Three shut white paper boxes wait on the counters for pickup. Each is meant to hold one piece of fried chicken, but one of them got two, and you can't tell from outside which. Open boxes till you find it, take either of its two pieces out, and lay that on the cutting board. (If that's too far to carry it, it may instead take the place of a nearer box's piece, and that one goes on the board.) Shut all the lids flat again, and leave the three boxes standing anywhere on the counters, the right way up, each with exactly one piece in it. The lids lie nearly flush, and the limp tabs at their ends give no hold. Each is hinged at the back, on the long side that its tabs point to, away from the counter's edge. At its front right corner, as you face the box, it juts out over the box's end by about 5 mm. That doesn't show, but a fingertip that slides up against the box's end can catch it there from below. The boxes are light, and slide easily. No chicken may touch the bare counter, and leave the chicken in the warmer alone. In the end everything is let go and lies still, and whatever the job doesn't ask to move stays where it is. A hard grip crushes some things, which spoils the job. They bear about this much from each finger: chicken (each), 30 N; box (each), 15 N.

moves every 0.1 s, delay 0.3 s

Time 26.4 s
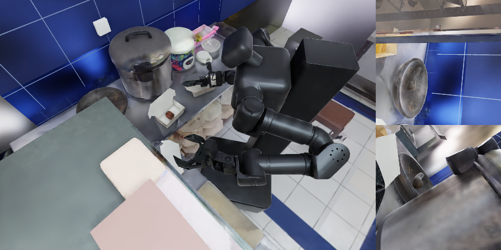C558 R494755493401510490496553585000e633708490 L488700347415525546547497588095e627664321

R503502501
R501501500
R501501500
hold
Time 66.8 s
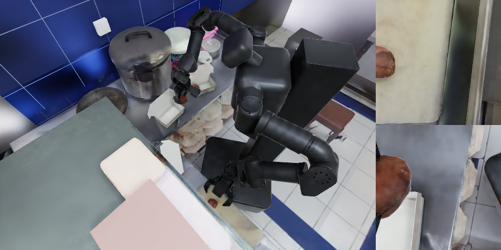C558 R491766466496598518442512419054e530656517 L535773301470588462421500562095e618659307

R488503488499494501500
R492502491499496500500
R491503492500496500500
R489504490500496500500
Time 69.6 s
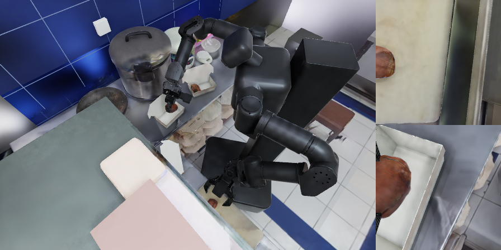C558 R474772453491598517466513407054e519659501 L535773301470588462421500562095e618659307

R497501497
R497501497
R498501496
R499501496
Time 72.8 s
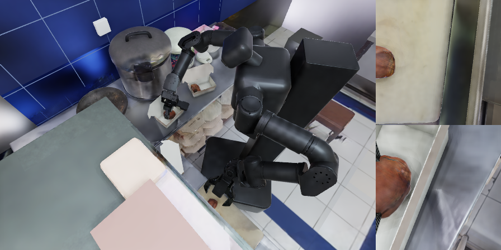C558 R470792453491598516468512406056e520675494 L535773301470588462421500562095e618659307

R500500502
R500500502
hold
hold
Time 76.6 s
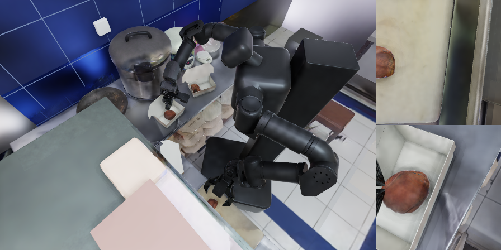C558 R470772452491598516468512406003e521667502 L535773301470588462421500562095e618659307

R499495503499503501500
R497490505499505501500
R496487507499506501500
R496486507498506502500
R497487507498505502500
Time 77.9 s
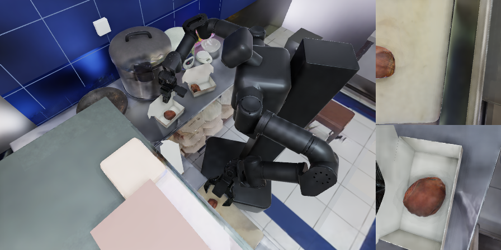C558 R467761458489599513451506413000e525662510 L535773301470588462421500562095e618659307

R497487508499506501500
R497488506499505501500
R496490508499504501500
R495491511499504501500
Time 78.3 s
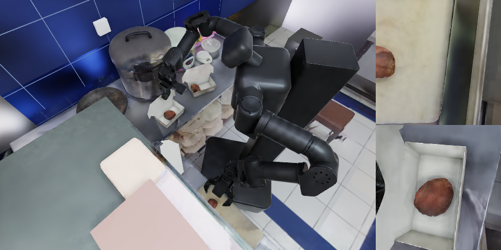C558 R466756461488598512444503417000e528661514 L535773301470588462421500562095e618659307

R494491512499504501500
R494492510499503501500
R493495512
R493498513
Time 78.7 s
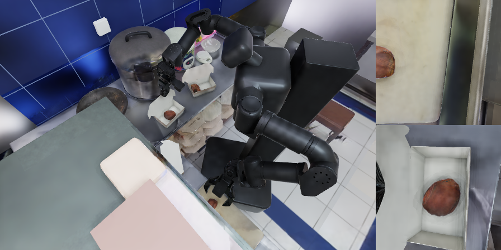C558 R465752464487599511439501420000e529659516 L535773301470588462421500562095e618659307

R492499515
R493499513500501500500
R493500513
R493501514
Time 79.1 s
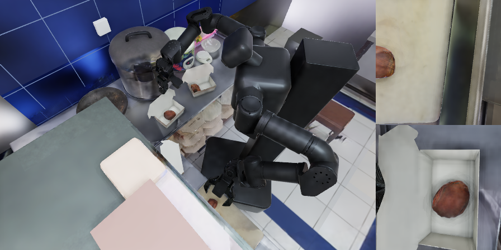C558 R462750468487599511438500421000e530658517 L535773301470588462421500562095e618659307

R493501515
R494501512
R496506509
R497511507
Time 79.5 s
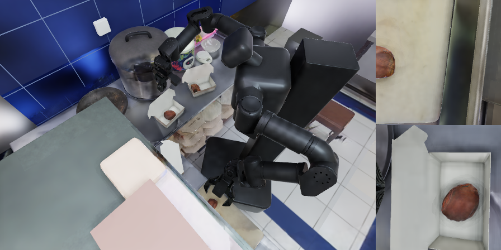C558 R459750472487599510438500422000e531658518 L535773301470588462421500562095e618659307

R498514507
R501516503
R503517500
R504516498
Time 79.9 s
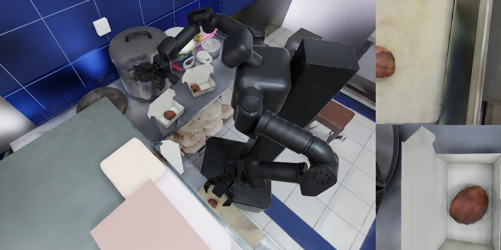C558 R457752476486598510437499422000e531659518 L535773301470588462421500562095e618659307

R507510495
R510504492
R513501490
R511501494
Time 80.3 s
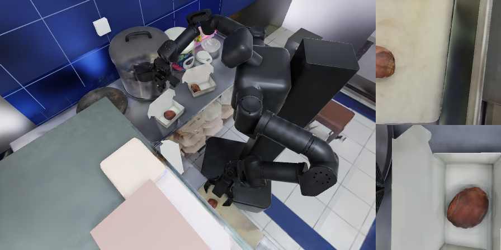C558 R458757476486599510437500422000e531661517 L535773301470588462421500562095e618659307

R511502494
R512503493
R513504491
R512504493
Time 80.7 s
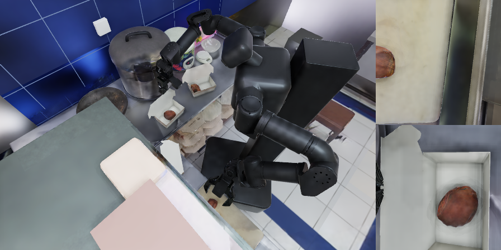C558 R461757472486599510437500422000e531661518 L535773301470588462421500562095e618659307

R512505493
R512506493
R513507492
R511506494
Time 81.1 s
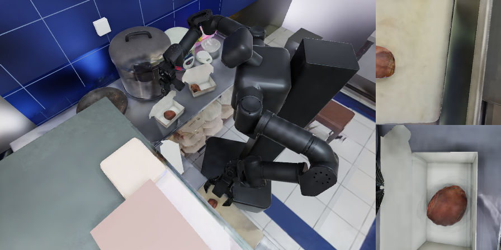C558 R465758469486598510437499422000e532662518 L535773301470588462421500562095e618659307

R511507494
R512508494
R513510492
R511508494
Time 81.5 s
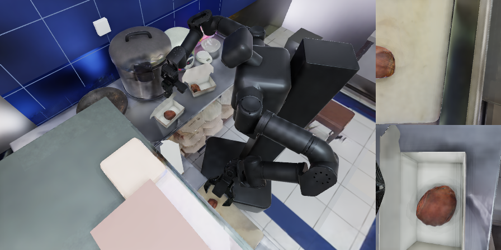C558 R469759466486598510437499422000e532663518 L535773301470588462421500562095e618659307

R510509494
R510511493
R512513491
R510511492
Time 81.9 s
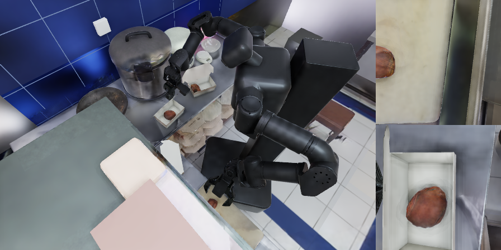C558 R472762464486598511437500422000e532665518 L535773301470588462421500562095e618659307

R509511493
R509512494
R510514493
R509512494
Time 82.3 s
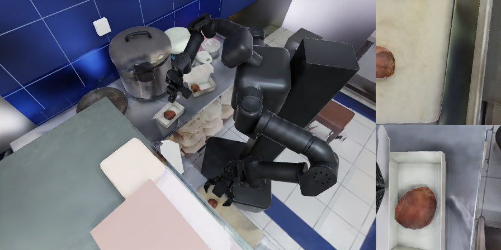C558 R476765461486598511437500422000e532667518 L535773301470588462421500562095e618659307

R508512494
R507514495
R507516494
R506514496
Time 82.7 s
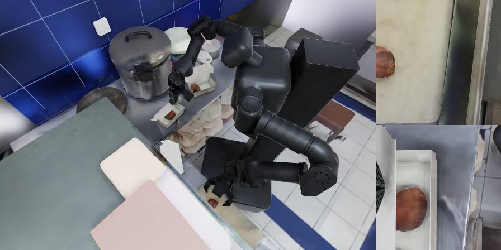C558 R478770459486598511437500422000e532669517 L535773301470588462421500562095e618659307

R505514497
R504515498
R504517498
R503512499
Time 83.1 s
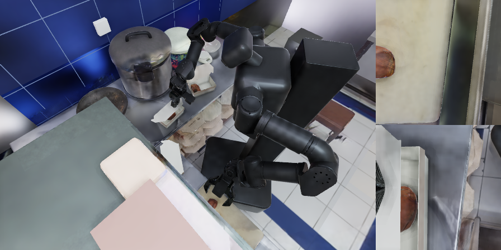C558 R480774457486599510437500422000e531672515 L535773301470588462421500562095e618659307

R503510500
R501510500
R500502501
R499493502
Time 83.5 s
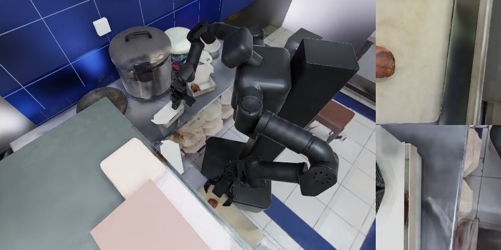C558 R481779457487599510437500422000e531674514 L535773301470588462421500562095e618659307

R498489502
R497486502
R497485502
R496487503
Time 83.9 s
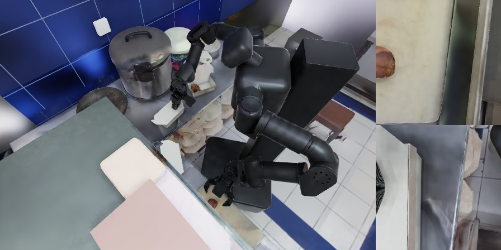C558 R481779457487599511437500422000e531674514 L535773301470588462421500562095e618659307

R496487503
R497486503e499488503
R497486502e499488502
R497492502
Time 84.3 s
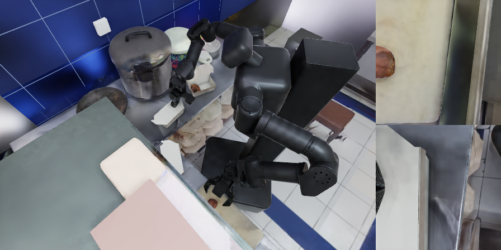C558 R480774458487599511437500422000e531671515 L535773301470588462421500562095e618659307

R500498502
hold
hold
hold
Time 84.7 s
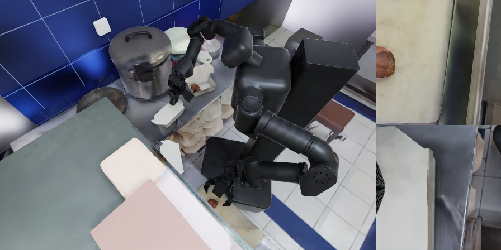C558 R478770459486598511437500422000e531668516 L535773301470588462421500562095e618659307

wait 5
R500499505e502499502
R501497519501502499500e508496510
R503494538501503498500e517492519
R506490554501504497500e528488528
R510485568500506497500e537485534
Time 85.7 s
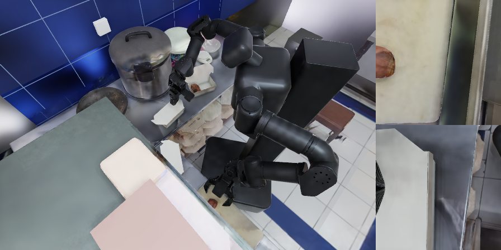C558 R479770461487599511437500422000e533667518 L535773301470588462421500562095e618659307

R516481575500507496500e546483536
R522476579499507496500e554482535
R529474576497507497500e560484531
R534473573496508498500e565485526
